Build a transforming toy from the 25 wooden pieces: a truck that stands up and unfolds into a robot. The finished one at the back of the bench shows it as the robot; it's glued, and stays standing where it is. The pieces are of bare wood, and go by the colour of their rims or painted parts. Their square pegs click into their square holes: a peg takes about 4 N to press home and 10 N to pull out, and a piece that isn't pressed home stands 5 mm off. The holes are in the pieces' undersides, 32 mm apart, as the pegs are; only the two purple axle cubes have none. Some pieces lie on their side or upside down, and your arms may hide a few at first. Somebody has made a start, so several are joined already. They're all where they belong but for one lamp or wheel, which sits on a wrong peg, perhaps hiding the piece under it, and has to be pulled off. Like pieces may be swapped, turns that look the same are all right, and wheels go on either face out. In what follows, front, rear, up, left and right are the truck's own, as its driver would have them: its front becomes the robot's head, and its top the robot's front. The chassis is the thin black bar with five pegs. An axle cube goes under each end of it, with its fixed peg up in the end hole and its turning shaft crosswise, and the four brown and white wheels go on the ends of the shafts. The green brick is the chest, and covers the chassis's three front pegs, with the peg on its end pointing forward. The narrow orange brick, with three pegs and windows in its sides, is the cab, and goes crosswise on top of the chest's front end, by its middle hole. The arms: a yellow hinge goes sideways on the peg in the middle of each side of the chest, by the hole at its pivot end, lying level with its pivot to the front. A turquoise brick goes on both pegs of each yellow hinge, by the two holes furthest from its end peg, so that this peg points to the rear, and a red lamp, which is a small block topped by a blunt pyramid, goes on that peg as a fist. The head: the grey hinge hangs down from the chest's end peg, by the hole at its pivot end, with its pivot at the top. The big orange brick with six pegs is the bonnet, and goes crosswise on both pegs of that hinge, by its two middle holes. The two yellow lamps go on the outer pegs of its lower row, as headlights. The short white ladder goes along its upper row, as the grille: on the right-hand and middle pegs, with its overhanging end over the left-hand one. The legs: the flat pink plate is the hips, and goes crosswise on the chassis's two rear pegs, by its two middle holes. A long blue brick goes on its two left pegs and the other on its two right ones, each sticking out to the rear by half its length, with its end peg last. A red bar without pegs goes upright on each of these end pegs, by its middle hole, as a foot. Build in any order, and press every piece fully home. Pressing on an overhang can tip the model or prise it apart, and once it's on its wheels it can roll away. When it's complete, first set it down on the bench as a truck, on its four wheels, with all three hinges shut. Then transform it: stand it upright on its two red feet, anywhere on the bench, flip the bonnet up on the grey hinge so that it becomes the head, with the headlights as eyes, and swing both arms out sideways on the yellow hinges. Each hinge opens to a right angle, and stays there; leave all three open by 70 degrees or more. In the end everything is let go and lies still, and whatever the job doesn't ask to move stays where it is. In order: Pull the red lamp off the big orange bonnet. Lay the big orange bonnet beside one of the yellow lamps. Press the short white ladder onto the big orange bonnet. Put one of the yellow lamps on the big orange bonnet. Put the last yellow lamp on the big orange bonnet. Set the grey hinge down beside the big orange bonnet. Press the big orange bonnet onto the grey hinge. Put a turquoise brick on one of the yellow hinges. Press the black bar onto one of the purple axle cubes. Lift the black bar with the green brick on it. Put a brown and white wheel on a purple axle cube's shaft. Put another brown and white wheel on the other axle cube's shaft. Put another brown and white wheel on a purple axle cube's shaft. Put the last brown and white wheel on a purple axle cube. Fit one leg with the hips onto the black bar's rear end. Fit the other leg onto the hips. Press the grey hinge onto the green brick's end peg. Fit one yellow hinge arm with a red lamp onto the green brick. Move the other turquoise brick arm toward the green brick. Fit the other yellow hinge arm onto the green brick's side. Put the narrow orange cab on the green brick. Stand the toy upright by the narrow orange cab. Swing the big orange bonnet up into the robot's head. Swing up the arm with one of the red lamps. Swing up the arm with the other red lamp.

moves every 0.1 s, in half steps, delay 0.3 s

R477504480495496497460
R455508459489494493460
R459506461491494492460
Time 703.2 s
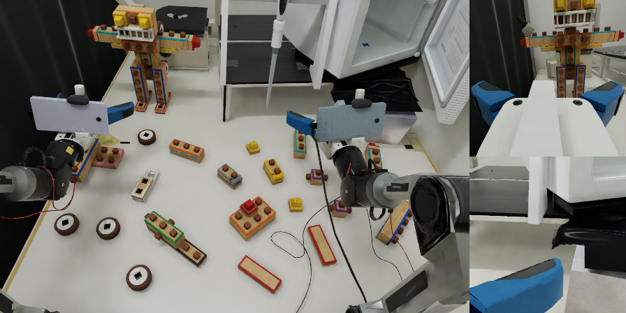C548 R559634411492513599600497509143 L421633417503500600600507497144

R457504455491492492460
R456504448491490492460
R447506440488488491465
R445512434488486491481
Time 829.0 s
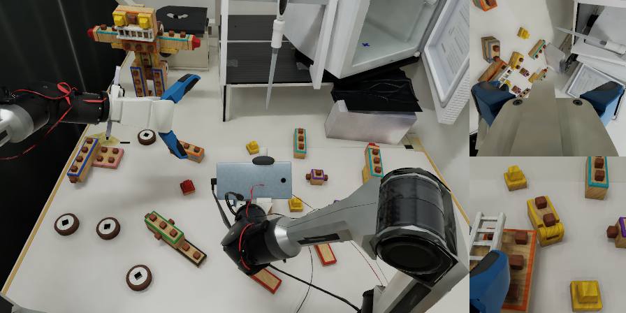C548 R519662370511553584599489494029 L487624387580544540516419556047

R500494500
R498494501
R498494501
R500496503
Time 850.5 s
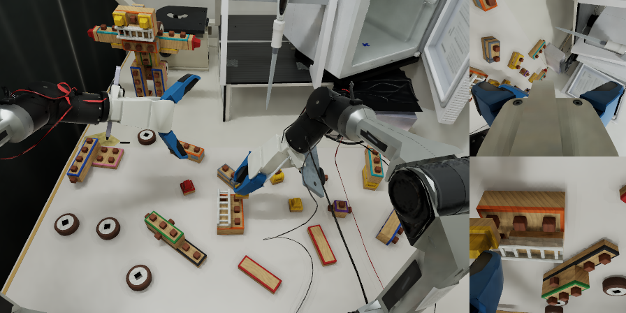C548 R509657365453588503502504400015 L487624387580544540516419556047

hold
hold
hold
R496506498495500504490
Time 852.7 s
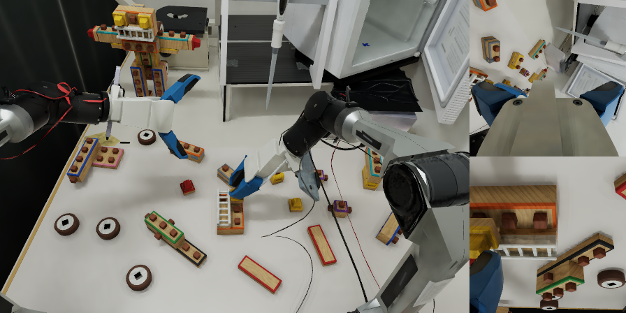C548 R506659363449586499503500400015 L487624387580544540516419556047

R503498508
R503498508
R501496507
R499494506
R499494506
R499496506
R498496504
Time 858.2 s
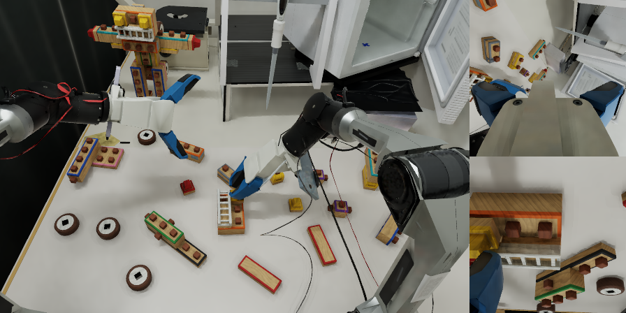C548 R506661364449586497507501400015 L487624387580544540516419556047

R523546484491506492490
R524546481490510490490
R524546481490512490490
R524546481490512490490
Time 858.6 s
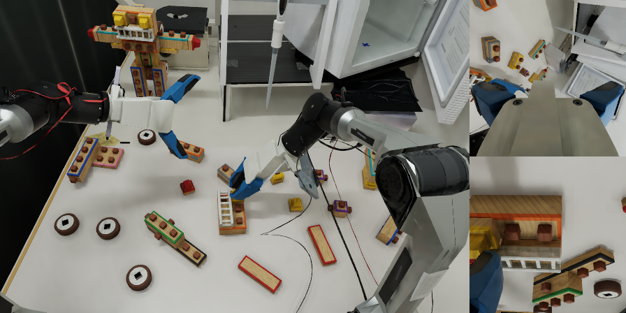C548 R506662364450586497508501400015 L487624387580544540516419556047

R524546481491512492490
R522546483491514492490
R522546483491514492490
R510528487492506496490
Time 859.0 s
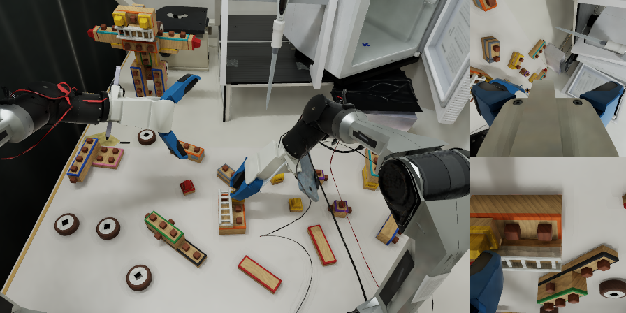C548 R507662365450587499504501400015 L487624387580544540516419556047

R499510493494498499490
R495498494497494502490
R490488497497492505490
R492490499498492504490
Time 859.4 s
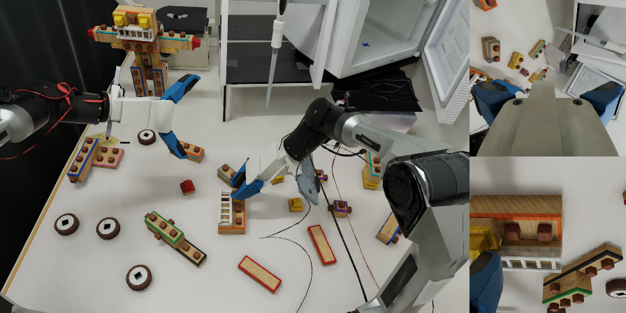C548 R507662365450587502499502400015 L487624387580544540516419556047

R494492499498494504490
R495494497
R496494495
R496494495
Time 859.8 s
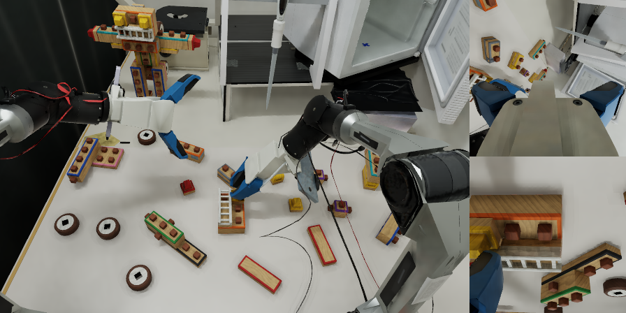C548 R507662365450586500502501400015 L487624387580544540516419556047

R496494495
R498496497
R497496500
R496496501
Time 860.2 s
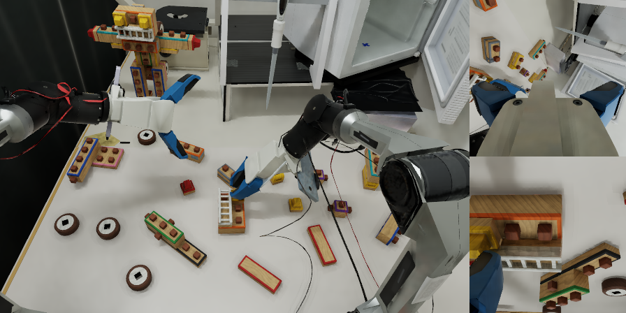C548 R507662365450586499503501400015 L487624387580544540516419556047

R496496501
R497498500
hold
hold
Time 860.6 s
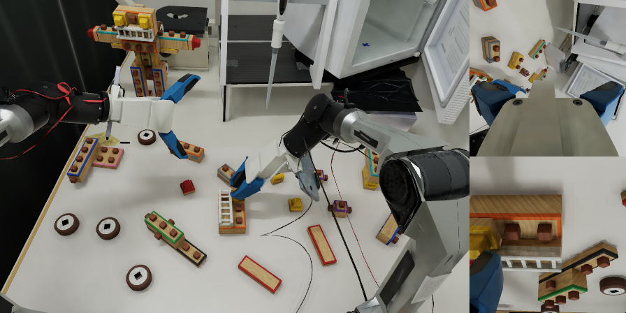C548 R507661364449586499503500400015 L487624387580544540516419556047

hold
hold
R500500500500500500528
R500500500500500500528
R500502500500500500520
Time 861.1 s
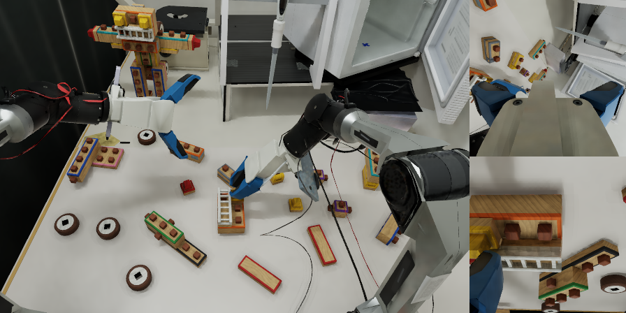C548 R506661365449586499503500400015 L487624387580544540516419556047

R502502499
hold
hold
hold
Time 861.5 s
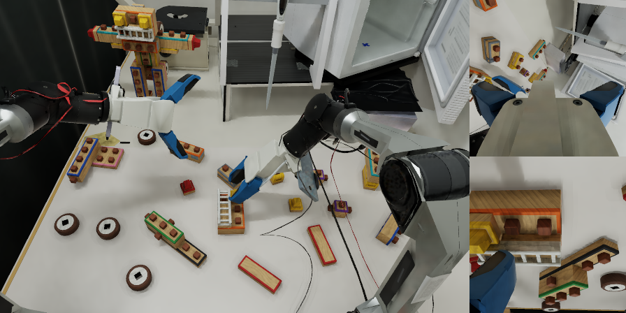C548 R506661364448585499503500400042 L487624387580544540516419556047

R522492503500502497500
R545482505499506498500
R550480512492520496500
R548480519488530494500
R539484523484540492500
R534488524483544491500
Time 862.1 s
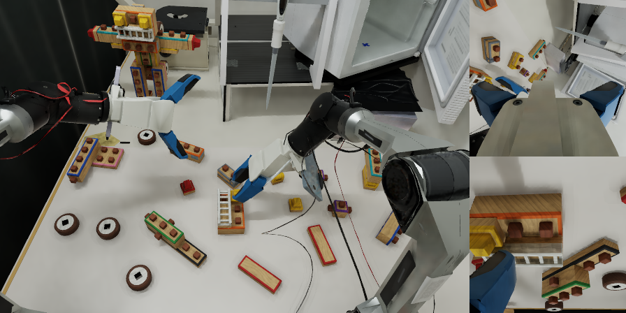C548 R510660365448585499500499400042 L487624387580544540516419556047

R530490522483546491500
R529492523482546494500
R529492523482546494500
R529492523483546495500
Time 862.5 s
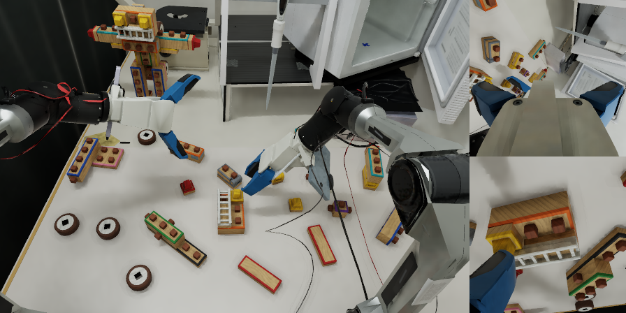C548 R515658369451587502479490403042 L487624387580544540516419556047

R530492522483546495500
R530492522485548494500
R530490522485548494500
R531488524485548494500
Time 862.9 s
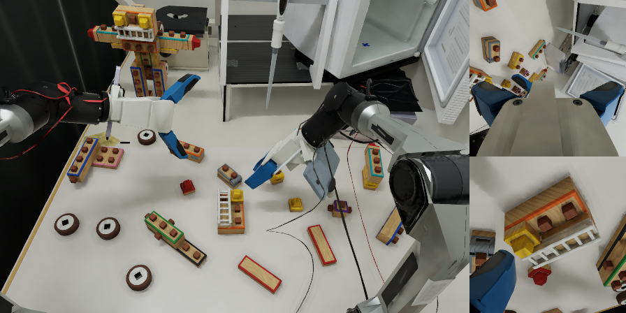C548 R519658372454589504455480413042 L487624387580544540516419556047

R531488526486548496500
R531490524486548496500
R532490521486548496500
R532488521488548497500
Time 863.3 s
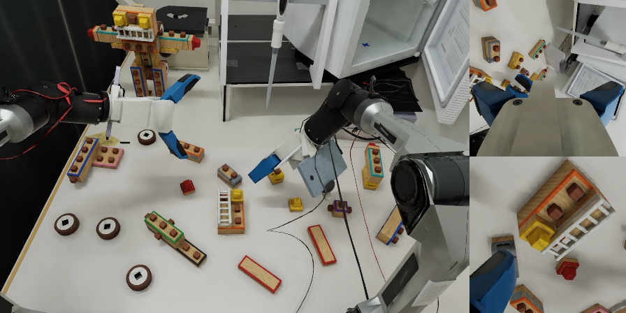C548 R523657374457590506434473430042 L487624387580544540516419556047

R533486522488550497500
R533486522488550497500
R533486522489550499500
R532486521490550497500
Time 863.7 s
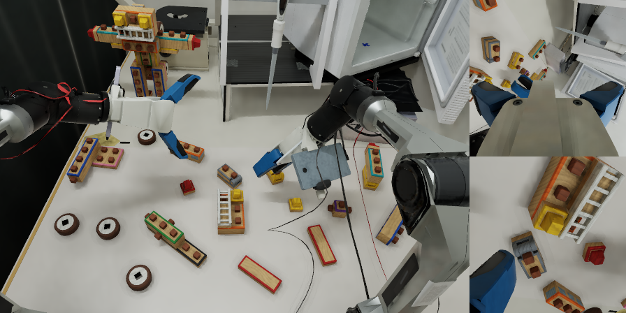C548 R527657377460591508418468453042 L487624387580544540516419556047

R532486521490550497500
R530486522490550497500
R530484522492550499500
R532484521492550499500
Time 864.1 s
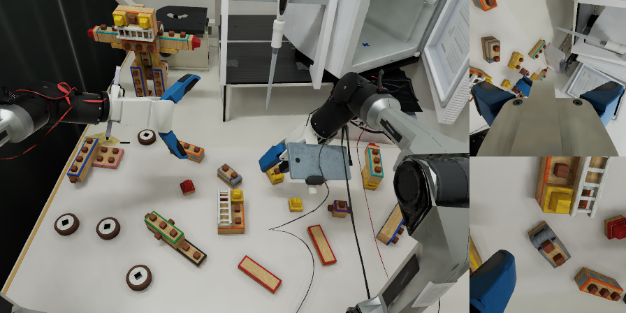C548 R530656378463592509408465480042 L487624387580544540516419556047

R532484521493550501500
R532484521493550501500
R530486519491550502500
R531488516490550500500
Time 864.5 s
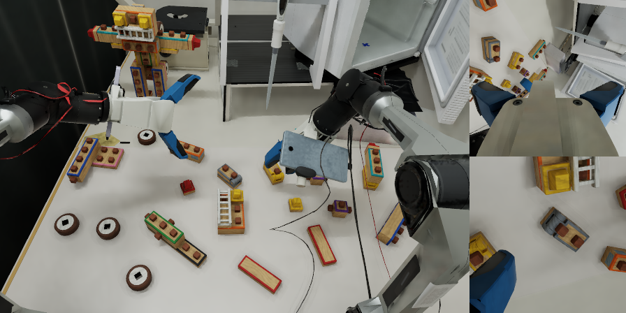C548 R533655378465593509407465504042 L487624387580544540516419556047

R530492512490550500500
R531494507489550499500
R531498504487550500500
R531500501487550500500
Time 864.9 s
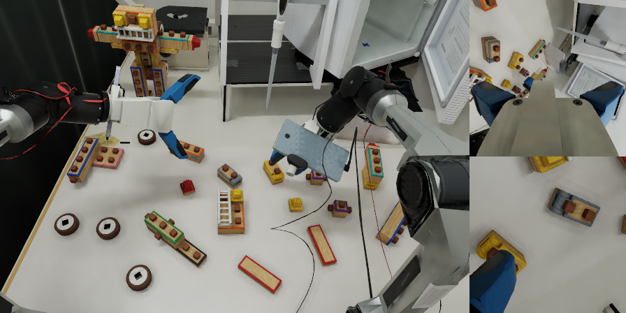C548 R537654379467594510412465532042 L487624387580544540516419556047

R529502495487548500500
R530506489486548498500
R529510485483548498500
R529514482483548498500
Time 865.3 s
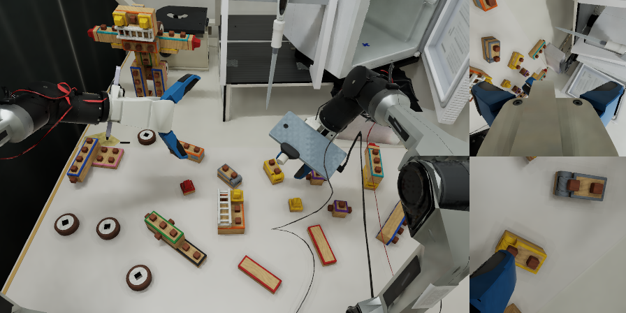C548 R541655378469595509426470560042 L487624387580544540516419556047

R528514478483548498500
R527514476483548498500
R527514479483548498500
R525514480483548498500
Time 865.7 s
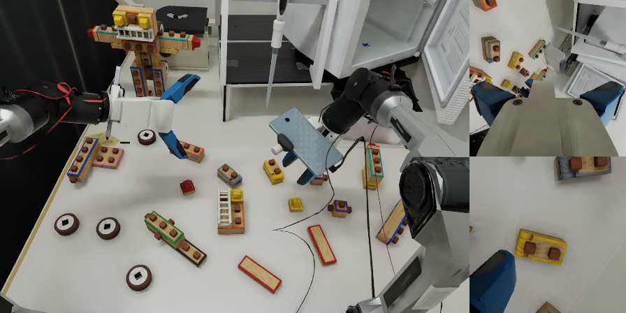C548 R543656374470595506444477580042 L487624387580544540516419556047

R521508488489534496500
R519508488492532496500
R519508488492530496500
R517508486490530497500
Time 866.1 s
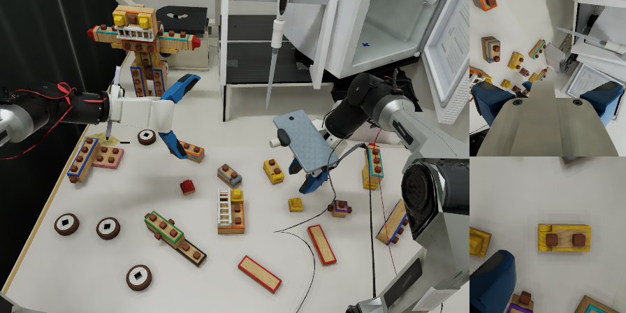C548 R546659370471596503466487593042 L487624387580544540516419556047

R516506495495522497500
R515506493495522497500
R517506489493524495500
R517508486491528495500
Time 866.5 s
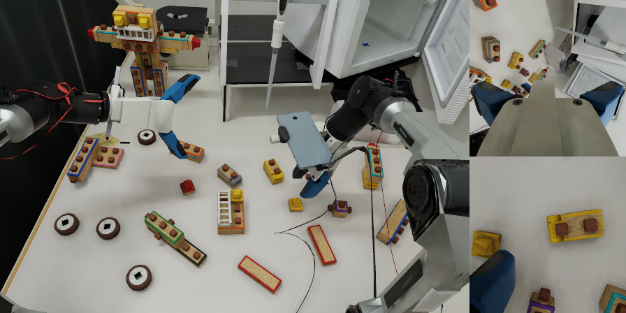C548 R547660367472596501480493598042 L487624387580544540516419556047

R517506492493524495500
R515504496496516495500
R512502499499508496500
R512502499
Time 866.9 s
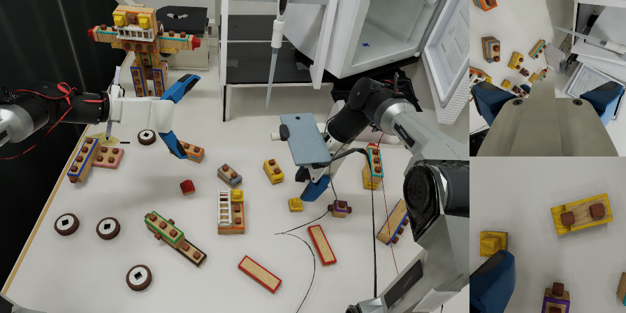C548 R548660366472596500490497599042 L487624387580544540516419556047

R511502501
R511502501
R508502501
R506500501
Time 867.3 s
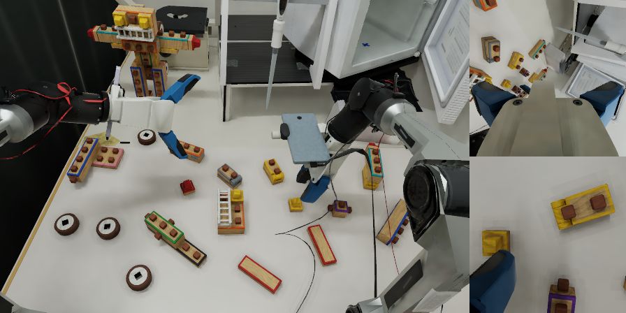C548 R548661365473596500496499600042 L487624387580544540516419556047

hold
hold
hold
hold
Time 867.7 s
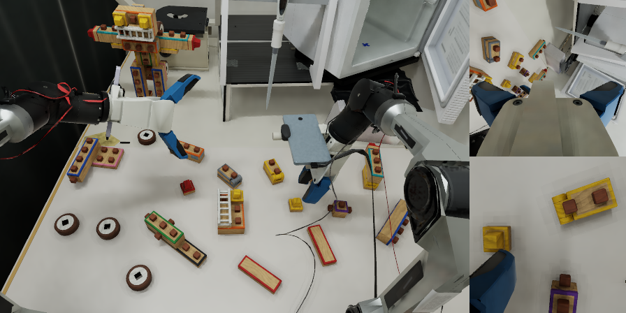C548 R549661365474597500497499600042 L487624387580544540516419556047

R499520498
R499534498
R499534498
R496532498
R494530499
R492530499
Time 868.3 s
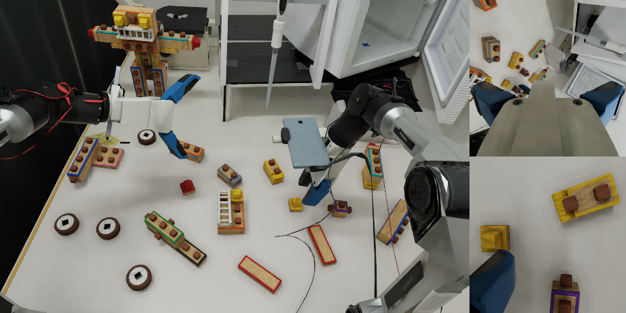C548 R550663364475597501498499600042 L487624387580544540516419556047

R490526500
R489526499
R486526498
R485526497
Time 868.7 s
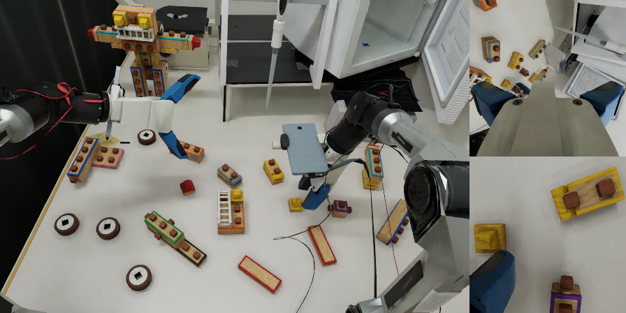C548 R551667364476597502498498600042 L487624387580544540516419556047

R486522498
R488516497
R488512497
R488510497
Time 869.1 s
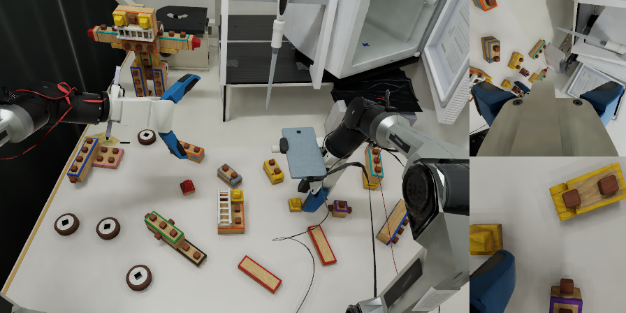C548 R551670364476597502499498600042 L487624387580544540516419556047

R488510497
R488508497
R488508497
R490506497
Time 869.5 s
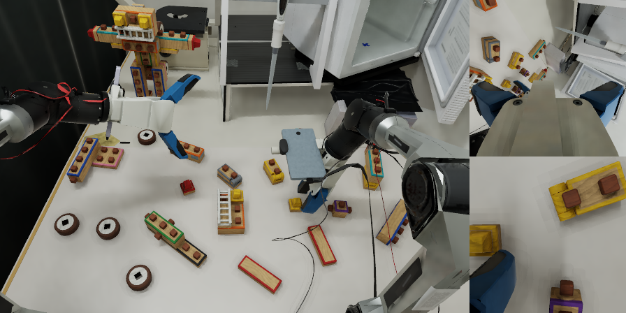C548 R551671364476597502499498600042 L487624387580544540516419556047

R493504498
R496502498
R497500500
hold
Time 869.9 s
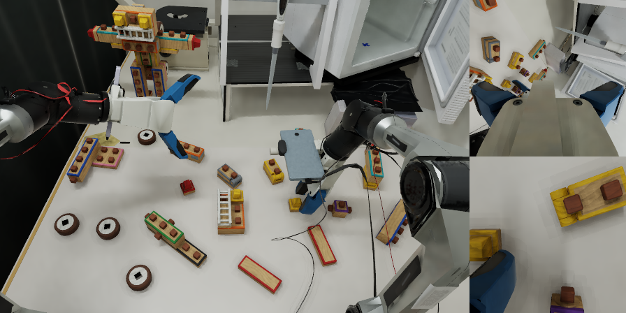C548 R549672364475597501498499600042 L487624387580544540516419556047

hold
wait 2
R500500500498502501460
R500500500498502501460
R501500502500500500474
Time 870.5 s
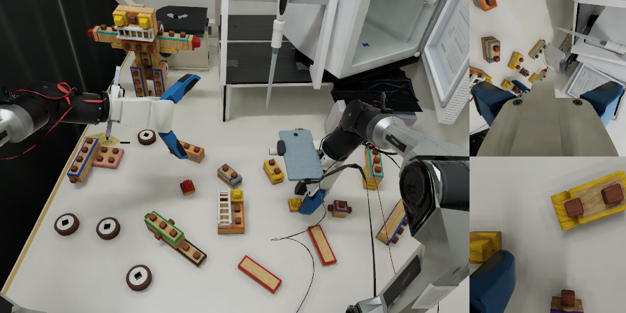C548 R549672364474597500497499600042 L487624387580544540516419556047

R501498502500500500485
R501498502500500500485
R501498502500500500484
R501498504
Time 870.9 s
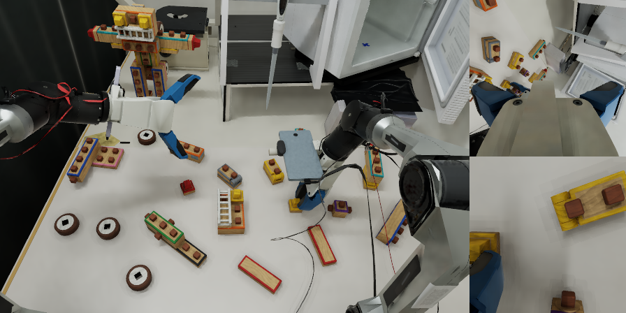C548 R549672364474597500498499600016 L487624387580544540516419556047

hold
R500478503
R500456500
R473442491502500499490
R447436478
R430446469501498494490
R426456464
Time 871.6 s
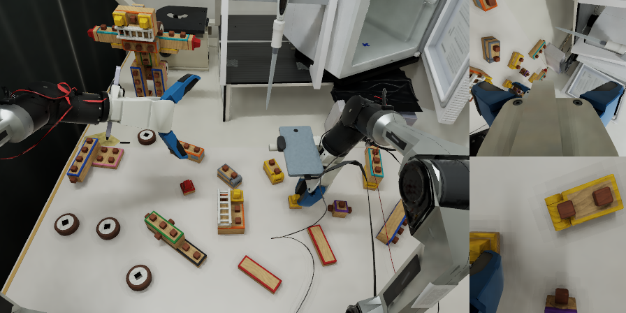C548 R548670366474597501498499600016 L487624387580544540516419556047

R436466467501500494490
R439470464
R436470461505502496490
R439472461505500496490
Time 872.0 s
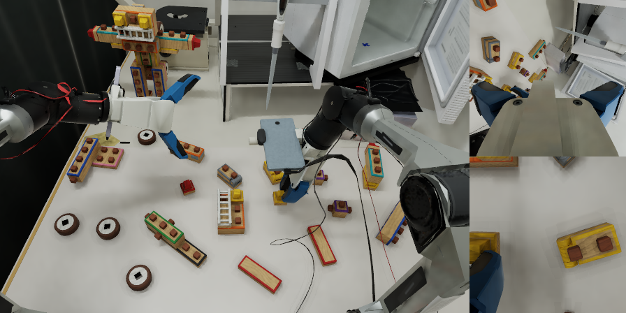C548 R536662362475597501497498600016 L487624387580544540516419556047

R446476464506502498490
R456480466
R465484472
R471488477
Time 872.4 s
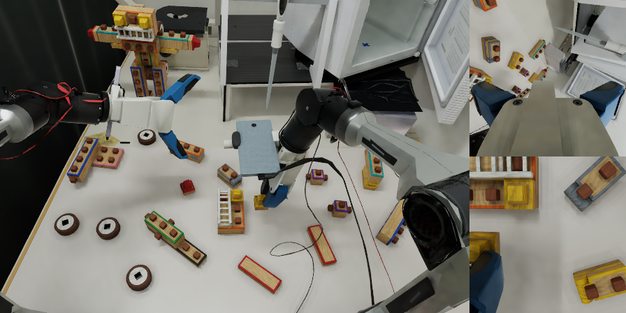C548 R524658356476597502496497600016 L487624387580544540516419556047

R479488483504500499490
R486494488507500499490
R492500493507500499490
R495506497
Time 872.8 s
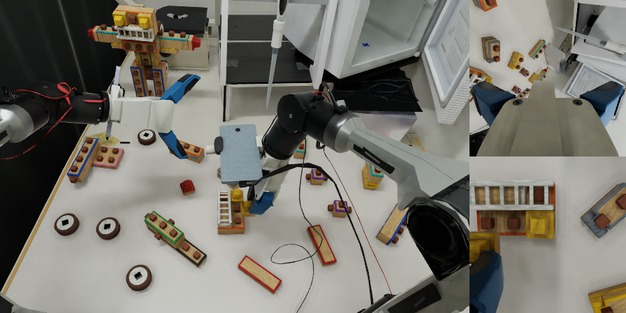C548 R516656350476597502497498600016 L487624387580544540516419556047

R496510495
R496510495
R496510495
R500508497
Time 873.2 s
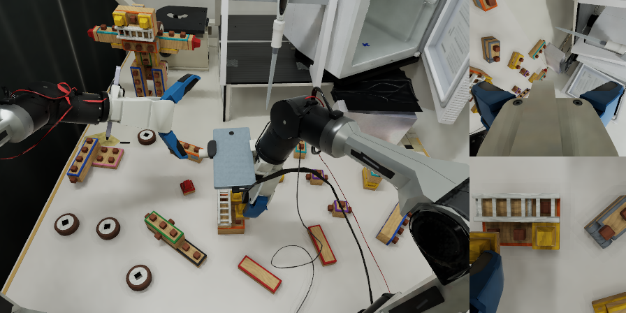C548 R513656349476597503497496600016 L487624387580544540516419556047

R504504499
R506502501
R507502499
R508502501
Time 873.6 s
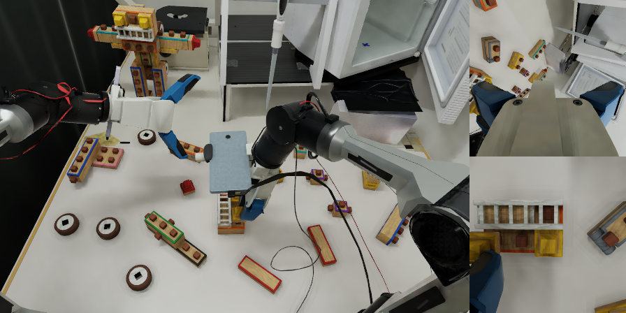C548 R512658348476597504497495600016 L487624387580544540516419556047

R508502501
R506500501
R504498502
hold
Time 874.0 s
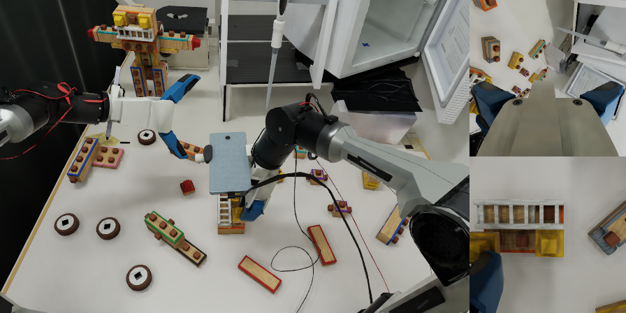C548 R512658348476597504497495600016 L487624387580544540516419556047

hold
hold
hold
hold
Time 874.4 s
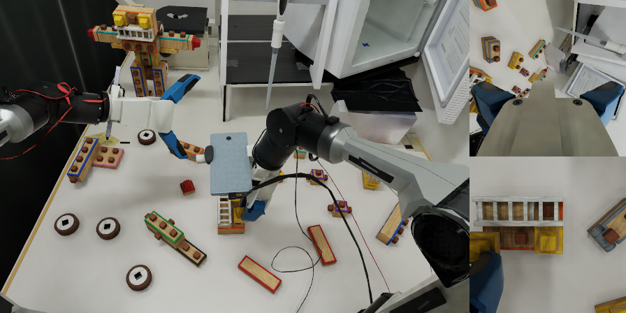C548 R513658348477597505497495600016 L487624387580544540516419556047

R500504503497500500490
R498510507493498498490
R498510507493498498490
R497512502495498497490
R496516495
R495514494
R496512495
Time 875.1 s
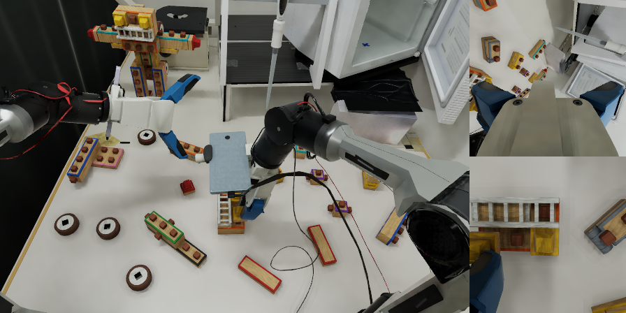C548 R512659349477597504496495600016 L487624387580544540516419556047

R496510495
R496510498
R498510497
R499508498
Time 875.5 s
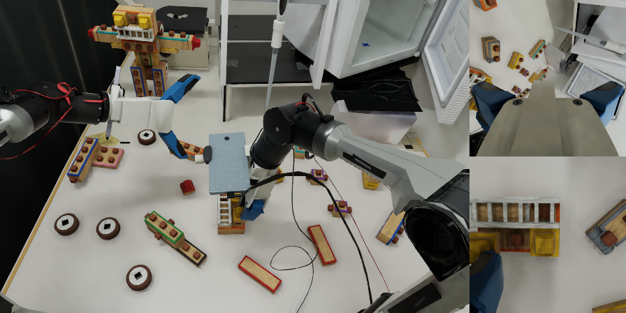C548 R512659349478597503496496600016 L487624387580544540516419556047

R497504500
hold
hold
hold
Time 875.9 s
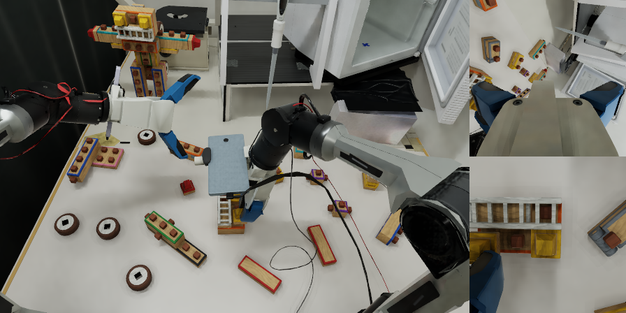C548 R512661348479598502496497600016 L487624387580544540516419556047

hold
R497504500
R497510500
R496516498
R499516496
R501510494
R503510495
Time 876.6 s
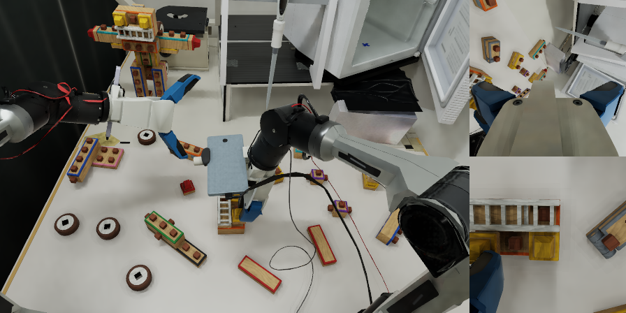C548 R512661349478598503496496600016 L487624387580544540516419556047

R503510495
R503510495
R503510495
R503510495
R505508496
R505508496
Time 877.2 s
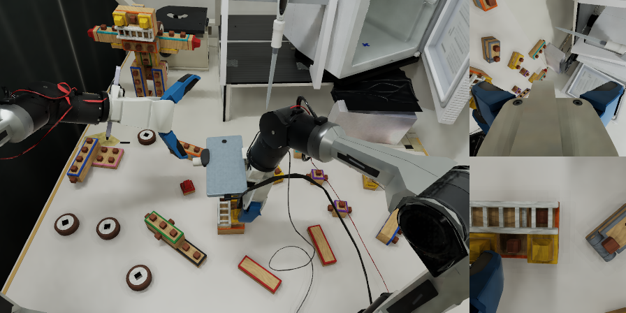C548 R511662349478597503496496600016 L487624387580544540516419556047

R505508496
R505508496
R505508496
R505508496
R505508496
R505508496
R505508496
R505498496
R505488496
R505488496
R505490496
R503490498
R503490498
R503490498
R503490498
R502490499
R501492502
R500494503
R500496503
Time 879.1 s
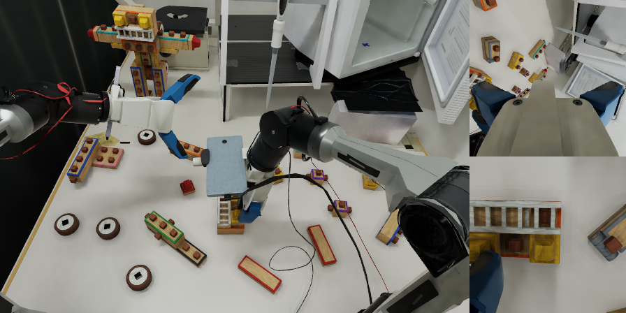C548 R511662348478598502496497600016 L487624387580544540516419556047

hold
hold
hold
R502504499497500500490
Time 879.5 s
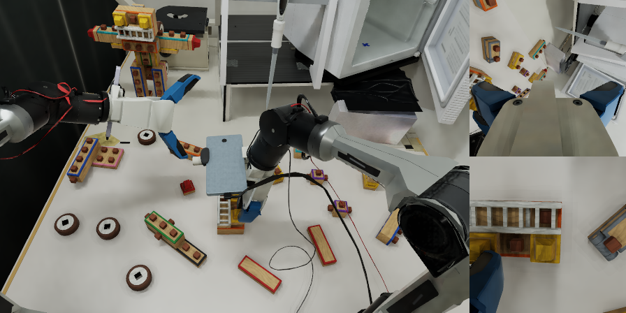C548 R511661348478598502496497600016 L487624387580544540516419556047

R502510499
R502516496496502501490
R501520494494502502490
R502520493493502501490
R501516494
R501512494
R501512494
R501512494
R499512496
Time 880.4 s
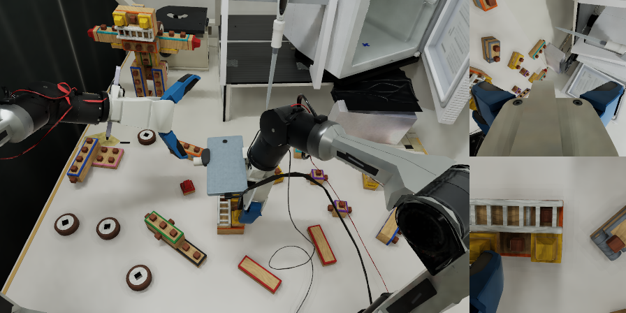C548 R512662348478598501496499600016 L487624387580544540516419556047

R501512494
R502510496
R502506496
hold
hold
